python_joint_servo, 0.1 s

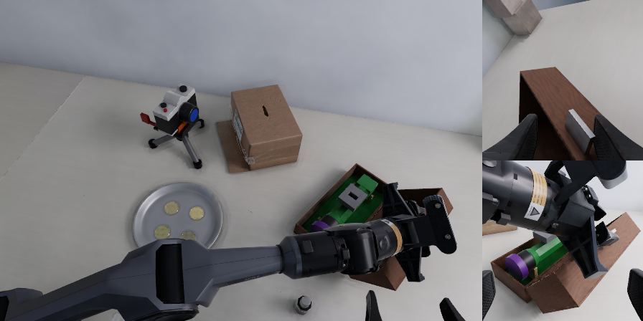R joints 2 0 -2 -1 20 0, 176 -275 184, 96 14 -24, 15 -99 1, 100. L joints -67 152 -143 29 30 -6, 339 -319 147, 58 -65 -48, -81 -40 -43, 42. Camera 1 -67 688, 58 15 -80, 25 -97 0
right.servo_j([0.036, 0.009, -0.027, -0.019, 0.357, 0.004])
right.gripper.move(0.100)
left.servo_j([-1.174, 2.649, -2.501, 0.510, 0.526, -0.110])
left.gripper.move(0.042)

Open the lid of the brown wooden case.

left.servo_j([-1.174, 2.574, -2.371, 0.583, 0.475, -0.190])
